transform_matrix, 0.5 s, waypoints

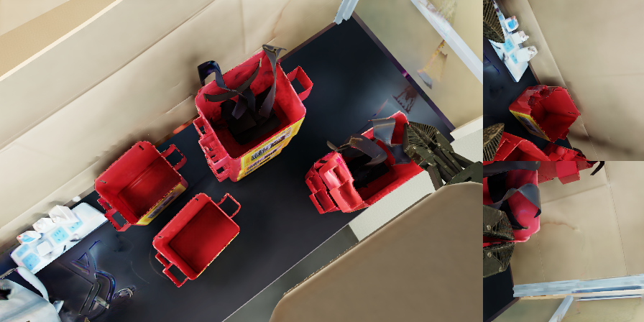R 189 -316 263, 98 7 -21, 3 -99 -15, 3. L 226 382 260, 73 -38 -57, -46 -89 0, 95. Camera 179 50 992, 15 -9 -98, -51 -86 0
right matrix: 0.213 0.034 0.976 0.189 -0.143 -0.988 0.066 -0.316 0.966 -0.154 -0.206 0.263; gripper: 0.003
left matrix: 0.505 -0.464 0.728 0.226 -0.269 -0.886 -0.378 0.382 0.820 -0.005 -0.573 0.260; gripper: 0.095

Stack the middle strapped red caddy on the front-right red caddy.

right matrix: 0.208 0.028 0.978 0.190 -0.065 -0.997 0.042 -0.307 0.976 -0.073 -0.206 0.258; gripper: 0.000
left matrix: 0.506 -0.463 0.728 0.226 -0.270 -0.886 -0.376 0.382 0.819 -0.006 -0.573 0.260
